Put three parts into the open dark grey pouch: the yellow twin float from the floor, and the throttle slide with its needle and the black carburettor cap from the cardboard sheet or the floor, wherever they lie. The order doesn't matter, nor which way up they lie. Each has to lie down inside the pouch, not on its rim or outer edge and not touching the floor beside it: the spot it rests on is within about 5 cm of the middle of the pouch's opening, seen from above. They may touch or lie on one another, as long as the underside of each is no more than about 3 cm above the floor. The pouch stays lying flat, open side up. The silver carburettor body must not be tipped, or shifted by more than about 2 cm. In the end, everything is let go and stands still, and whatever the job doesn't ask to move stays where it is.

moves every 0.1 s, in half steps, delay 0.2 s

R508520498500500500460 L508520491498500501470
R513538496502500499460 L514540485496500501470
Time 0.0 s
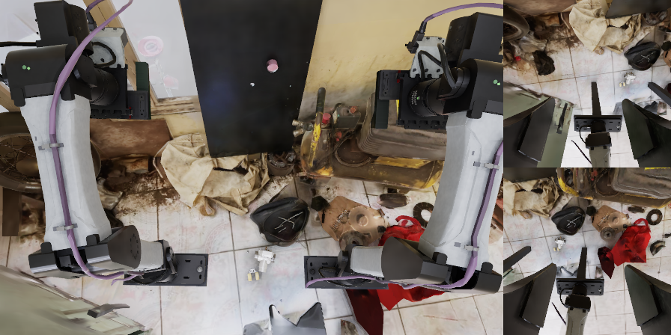C568 R573640332498589546600501503087 L435639334501589546600499500087

R521556492504498499461 L522558477496500501482
R526550495512496499485 L526554476502500501500
R527544498518494497491 L525552478507498502500
R526544505520492498500 L524552481507496502500
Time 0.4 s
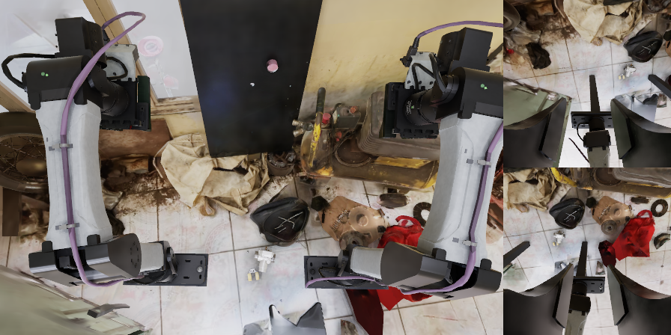C568 R576651329498592540600501501034 L439650330503592538600497498057

R525548507520490496500 L525556484505496503500
R524550510520490496500 L523558485505496503500
R524552510520490496500 L523560485505496503500
R526550511520490498500 L522560483505494503500
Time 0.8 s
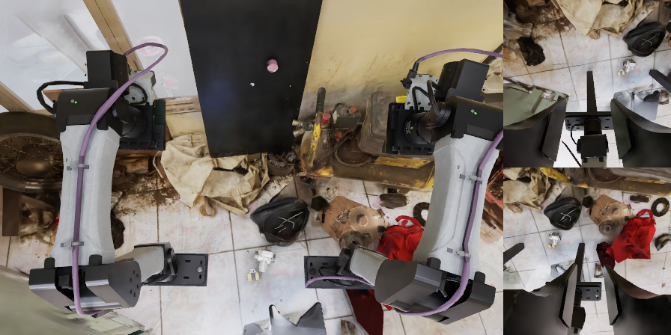C568 R580661327499591541600501501034 L443660326504593536600497497057

R526550511520490496500 L525558484505494503500
R527548513522490496500 L523558485505494503500
R524548512522490496500 L523560485505494503500
R527548513522490496500 L523562485505494503500
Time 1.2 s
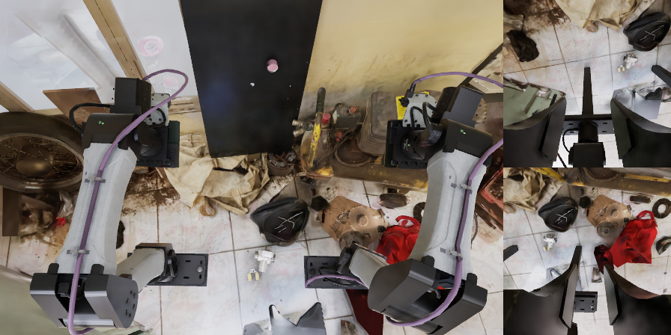C568 R584676324498590543600502502034 L448674320503595532600497497057

R527548513520490496500 L523562487505494503500
R529550514519490494500 L523562487505494503500
R529550514519490494500 L523562487505494503500
R531552514519490494500 L523562487503494503500
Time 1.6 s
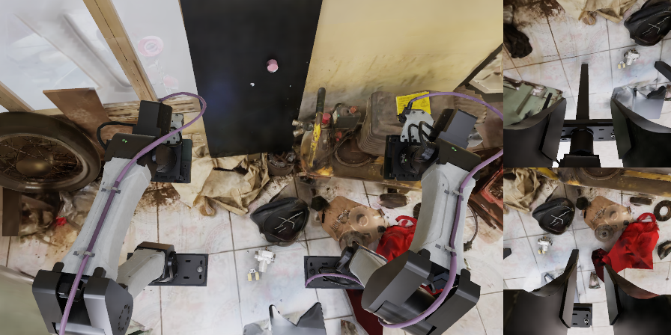C568 R588686323498589545600502502034 L452685315503596529600498496057

R531554514519488494500 L526562488504494501500
R532558516517488495500 L526564488504494501500
R532562516515488496500 L525566486502494501500
R534562515515490496500 L526566488502494501500
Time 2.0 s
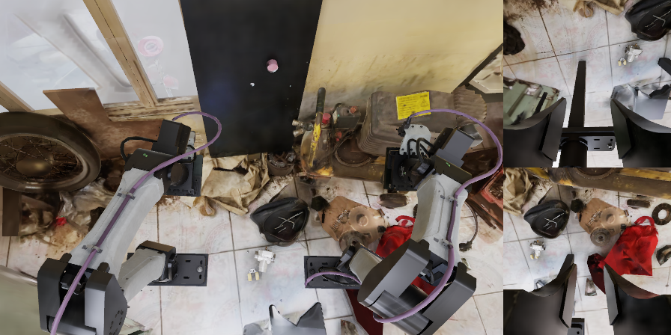C568 R593698321498588548600500503034 L457699310503597525600499496057

R536560515515490496500 L526570488501494502500
R537560514517490495500 L526572488501492502500
R538560516517488495500 L526572488501492502500
R537560514517488495500 L528572490502492499500
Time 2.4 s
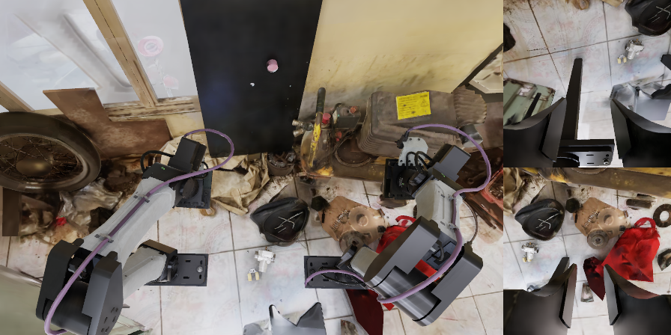C568 R597711319498587549600500504034 L461711305502598522600499495057

R538560516517488495500 L530572489504494499500
R538558516517488493500 L530572487504494499500
R540558515517488493500 L532570487506494500500
R540558515517488493500 L534568488508492500500
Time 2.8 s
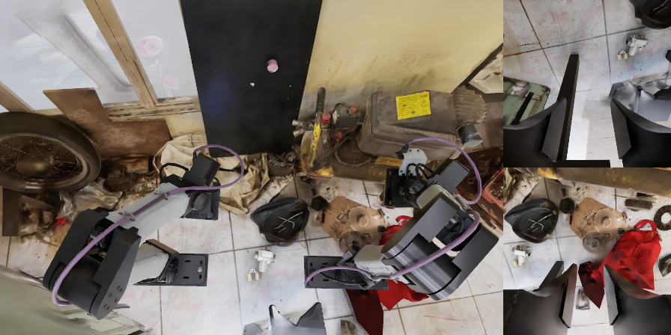C568 R602723318497586551600501505034 L465724299502598518600499495057

R542560515517490493500 L536568487510492497500
R541560513517490493500 L536568487512490497500
R541560511517490493500 L538568487513490496500
R541558511517488493500 L540566486513490496500
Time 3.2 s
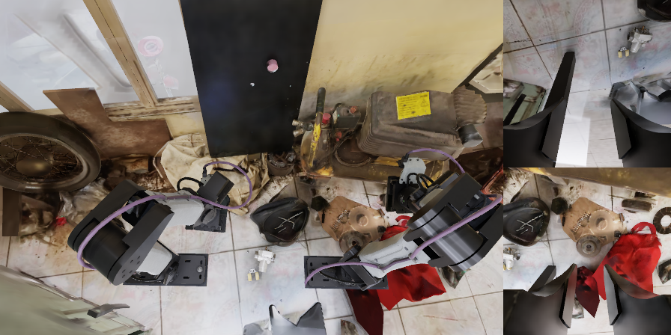C568 R607733317497585552600500506034 L469734294501599516600500494057

R543558512517488493500 L542564488517490495500
R549556517517488493500 L544564487519490492500
R556552521518490491500 L546562485521490492500
R556552521518490491500 L547562482521488492500
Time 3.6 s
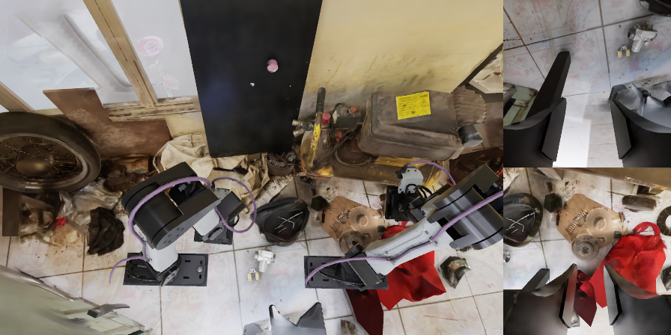C568 R612747315495584554600501508034 L474747287500598518600501492057

R551556516518490491500 L549560482522488491500
R548560513517490493500 L551560481522486491500
R545560512515490494500 L560558483526486488500
R545560512515490494500 L561558480526486488500
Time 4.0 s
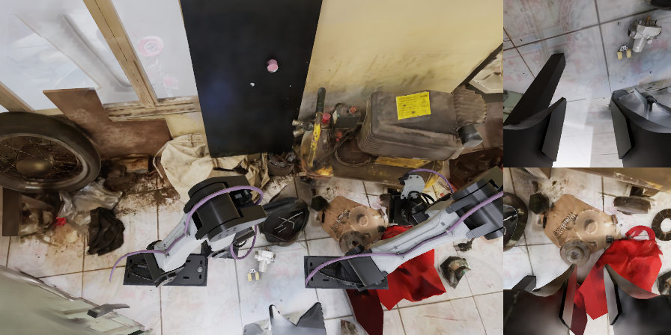C568 R619756315497583556600498509034 L477756280499598522599503490057

R543560510515490496500 L553558476526486490500
R538564508513490496500 L544558473525484493500
R533566507514490498500 L535558471526484495500
R529566508512490499500 L529558471526484497500
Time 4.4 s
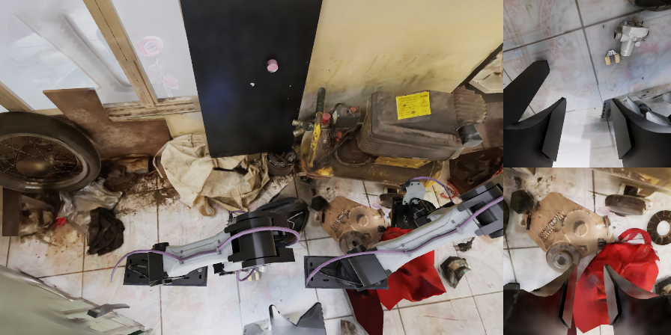C568 R626767314498581559599495510034 L486767274505595531599499489057

R528568509512490499500 L517560472527484500500
R526568509512490499500 L505560476526484505500
R524570510511492501500 L495562483528486509500
R519572509511492501500 L490564488529486512500
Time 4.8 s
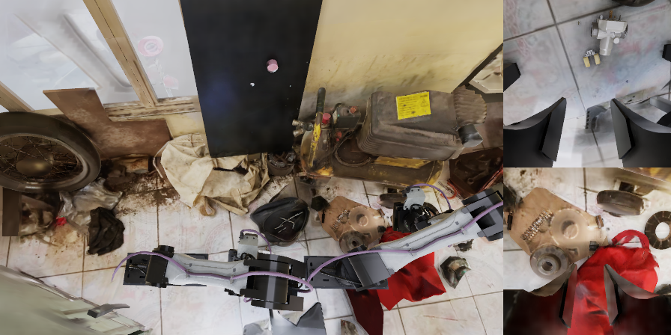C568 R633780314498579561599493512034 L499779263513591539599490490057

R514574513511492503500 L484566494529488512500
R508576512509492504500 L481568499529490514500
R501576516510494505500 L477570507529492514500
R495572518508494506500 L473570516529492514500
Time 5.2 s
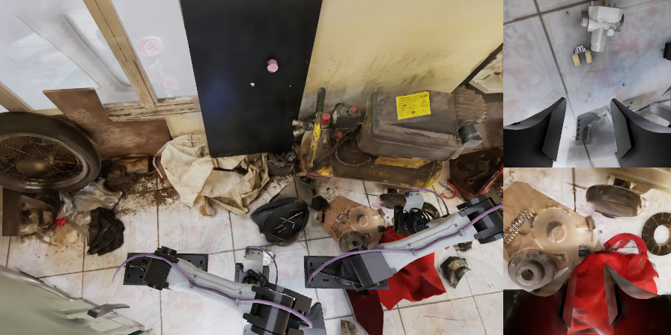C568 R638791316499578562599490513034 L503789257513589544599490492057

R487552514507496508500 L466548525525494516500
R482544518507496508500 L461540536523496516500
R481538520507496508500 L464534540519498515500
R481540522507496508500 L458538541519498515500
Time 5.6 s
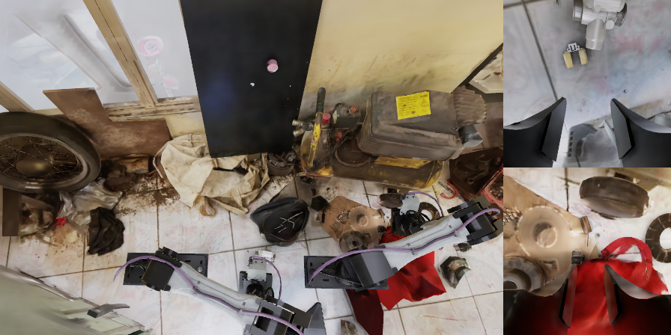C568 R641801317500578563598489514034 L506800254512587549599490494057

R473538520505496511500 L463534538517500514500
R471532521505496511500 L469526536516500512500
R472528519505498511500 L471520536516500512500
R473524516505498511500 L473518535516498512500
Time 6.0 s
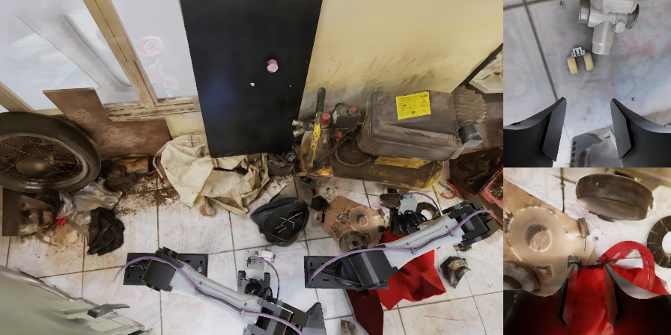C568 R642807319500577564598488515034 L504807255510586551599491494057

R473524516505498511500 L473518537514500513500
R475524516505498509500 L471518538514500513500
R473524516505498509500 L468516539514500513500
R473520514505498509500 L468512534514500513500
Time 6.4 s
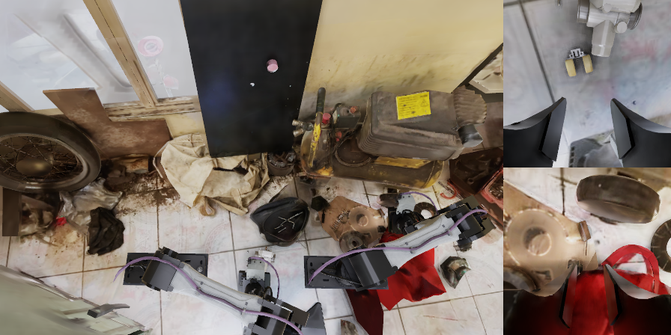C568 R642809320500577564598488514034 L505809255510585551599491495057

R476514511505498509500 L472508531514502511500
R480510510505498509500 L477504530514502511500
R482506509504498507500 L475502530514502511500
R479508508505498509500 L477502528514502511500
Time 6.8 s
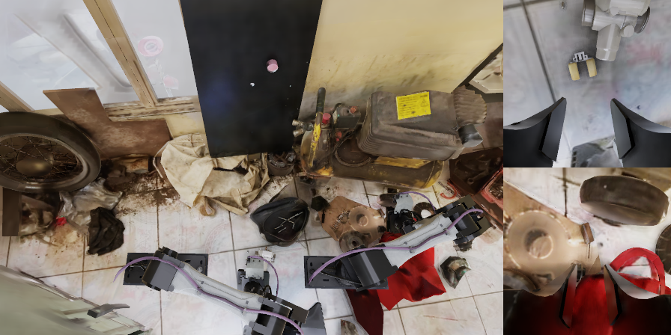C568 R641811321499577564598489515034 L504811256509585551600492495057

R477508507505498509500 L475502528514500511500
R478508509505498509500 L474500526512500511500
R481506506502498508500 L477498521509500510500
R488502503 L483498513507500508500
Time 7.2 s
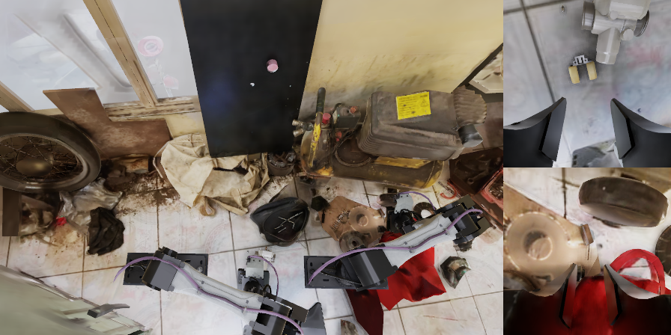C568 R641812321498576565598490515034 L503811258509584553600493495057

R494500502 L489498505
L492500502
hold
hold
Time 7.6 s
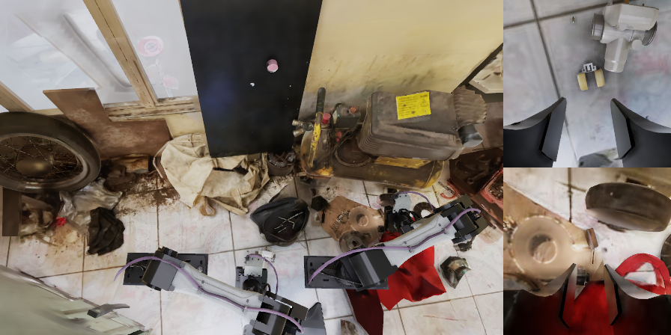C568 R639812322497575566598491515034 L501811260505582557600497495057

hold
hold
hold
hold
hold
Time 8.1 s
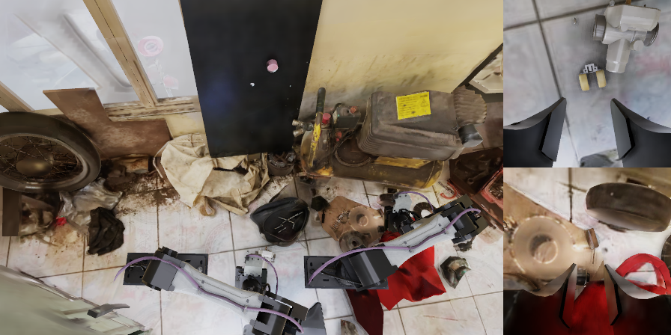C568 R639812322496575566598492515034 L501811260505582557600497495057

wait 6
R504516507 L505516496
R507532517501498498500 L508532493
R507548523501496498500 L508548493
R492556521 L501548498501498502500
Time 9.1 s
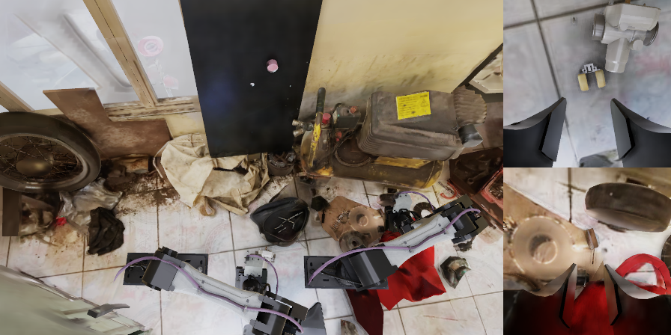C568 R640813323497575566598491515034 L502813260506582556600497495057

R483550513 L496538499
R484542509497498503500 L492530502
R489536505 L493524504
R493532506 L495520506
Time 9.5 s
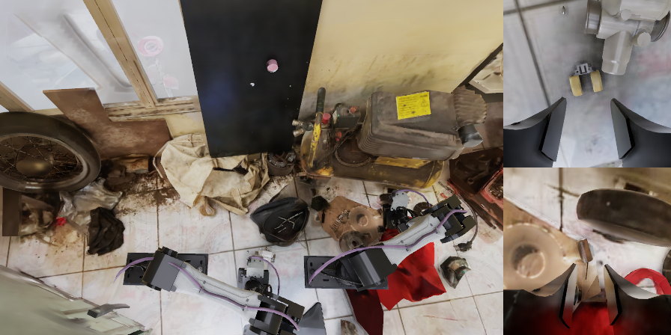C568 R641820327497574567598489517034 L503821259506582556600496495057

R493528504 L495518506
R492522500 L495512504
R491522498 L493514506
R494522500 L484516511
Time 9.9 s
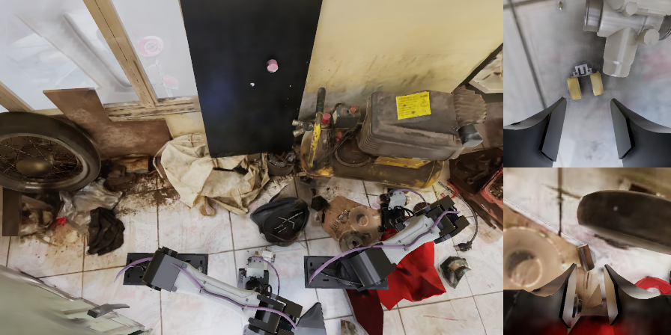C568 R641824329496574567598489518034 L504824259507583556600495495057

R494524500 L477520515502498508500
R491524498 L472520519503498510500
R500500500500500500500 L500500500500500500500
R500500500 L500500500
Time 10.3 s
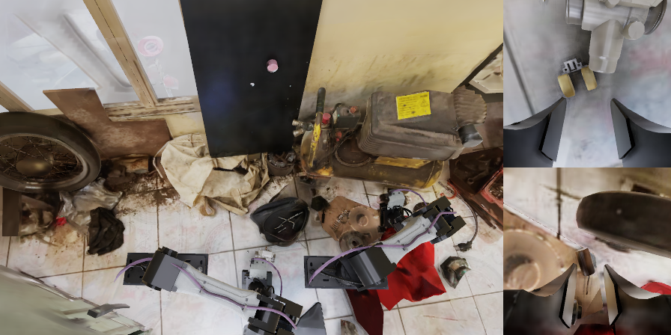C568 R641826330496574567598489518034 L508825258510583555599491495057

L494500502
L495500504
R500500500 L487500506502496506510
R499500498 L481502508502492508510
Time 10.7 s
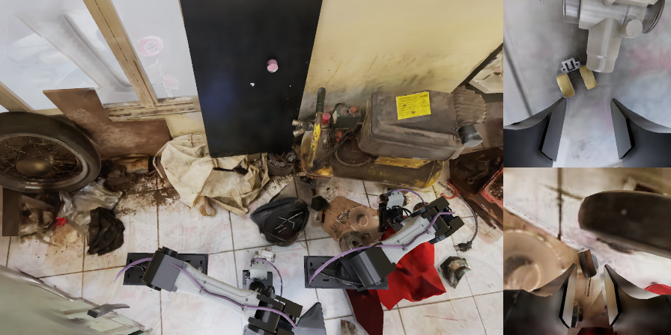C568 R641827330496574567598489518034 L508825258511583554599490495057

R499502498 L476504509503488510507
R499504498498500501500 L470506511502486514500
R498504499 L462506513503488516500
R497506497 L452508520504488520500
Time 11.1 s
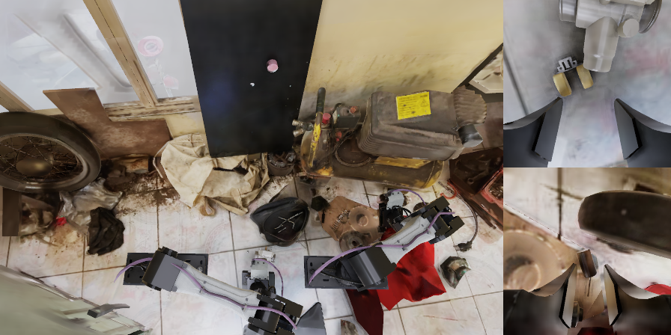C568 R641827330496574567598489518034 L510825257511583555599489498067

R499506496498502499500 L445510524504488520500
R499508496 L443512525504486522500
R497510497 L438514529502486522500
R496508495 L435514527502488522500
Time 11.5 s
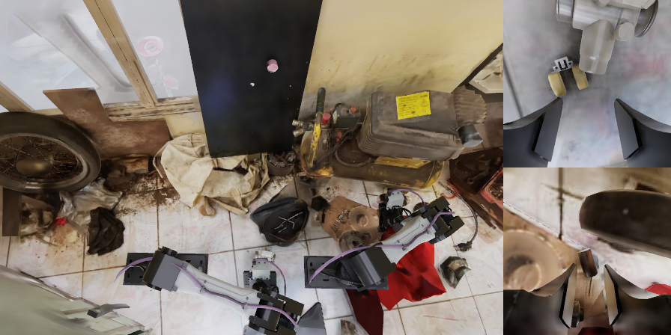C568 R641827330495574567598490518034 L511825258508583555599489501067

R496510495 L430512525502492522500
R496510495 L429512521502494522500
R496510495 L429512521502494522500
R496510495 L431512520502494522500
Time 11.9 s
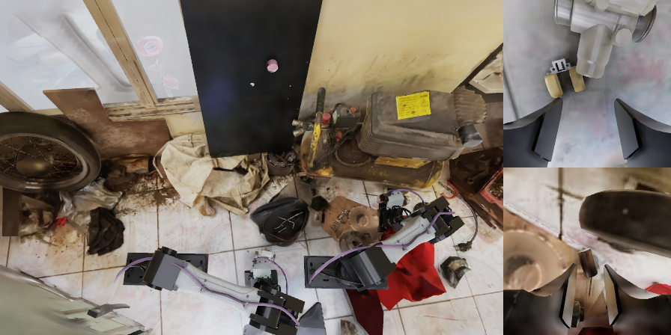C568 R641827329495574567598490518034 L512825258506583556599489505067

R496508495 L429512521502494522500
R499506498 L433512520502496522500
R504502501 L437510518504498520500
R504500501 L446508514505500517500
R504498501 L451506510504502515500
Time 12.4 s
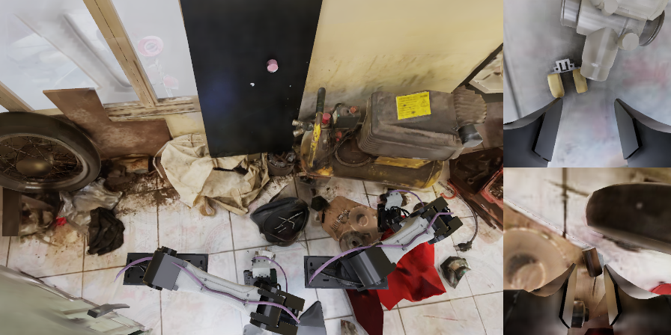C568 R639828329495575566598491518034 L511826259503584555599491507067

R504498501 L455504509504504513500
R504498501 L457504508504504513500
R504498501 L457504508504504513500
R504498501 L459504508504504513500
R504498501 L460502507503504512500
R504498501 L462502507505504511500
R504498501 L460502507505504511500
R502498501 L460502507505504511500
L468500505503504512500
L468500505503504512500
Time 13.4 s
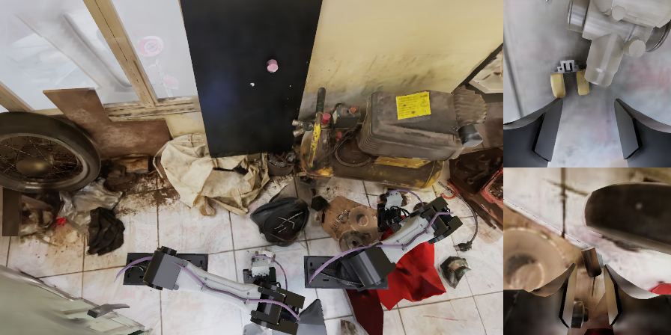C568 R640828329496575566598490518034 L510826260502584554599492509067

L468500505505504511500
L468500505505502511500
L470500505503504510500
L472498504503504510500
L466502506505504511500
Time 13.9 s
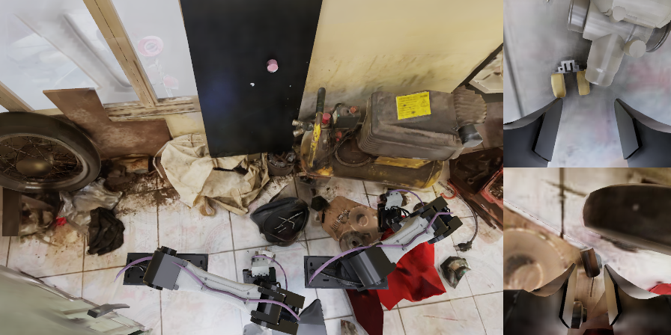C568 R640828329496575566598490518034 L510826260501584554599493509067

L462504507505504511500
L470500505505504509500
R500500500498500501466 L503488495503504503500
R500500500498500501466 L529478485501504498500
R500500500498500501482 L521480488
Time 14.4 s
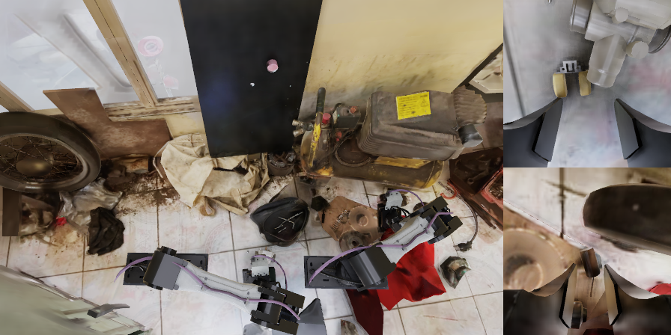C568 R640828329496575566598490518027 L509826260501584554599493509067

R500500500498500501482 L539474482498504494500
R499500498498500501482 L564466475497504488500
L551452481495510483500
L536440487493518477500
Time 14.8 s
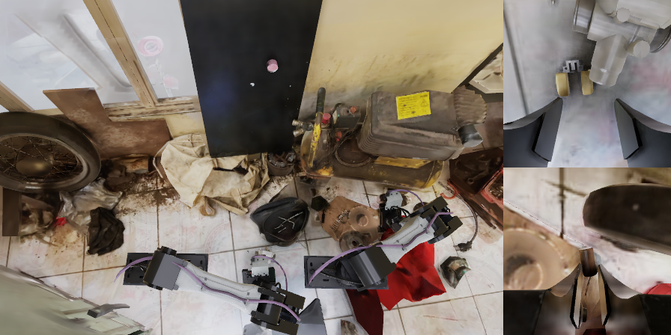C568 R640828329496575566598490518020 L509826260499584555600495509067

L533442490490524472500
L569456478485528456500
L617472464483522449500
L670482446480516439500
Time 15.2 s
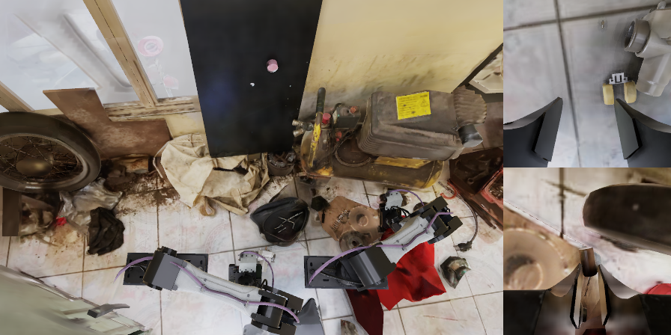C568 R640828329496575566598490518020 L491820265493582557600508502067

L695486439480508437500
L693480442482506439500
L686478444483504442500
L682478445484504444500
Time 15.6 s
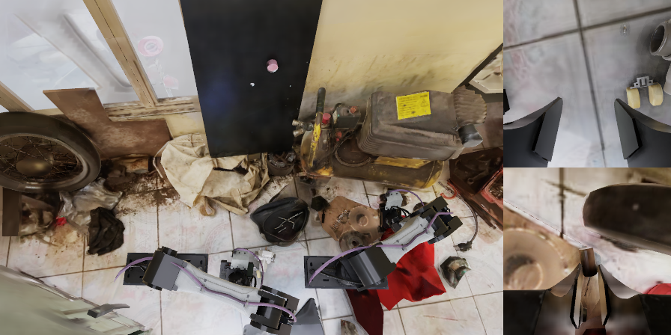C568 R640828329496575566598490518020 L486820266496583556600508495067

L678476446484502446500
L674476447484502446500
L665474452485502450500
L648476457487500454500
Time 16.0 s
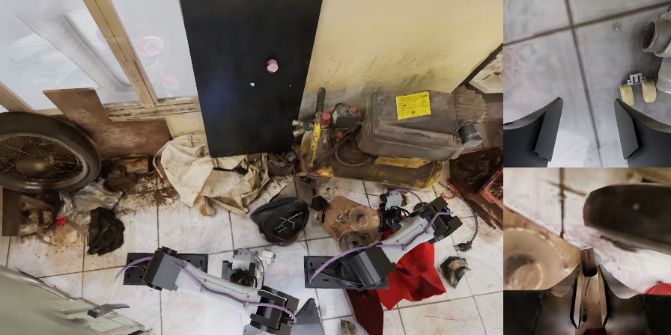C568 R640828329496575566598490518020 L488821265499583555600505494067

L608484471492500465500
L562492484495500476500
L520500498499498488500
L501504504500498494500
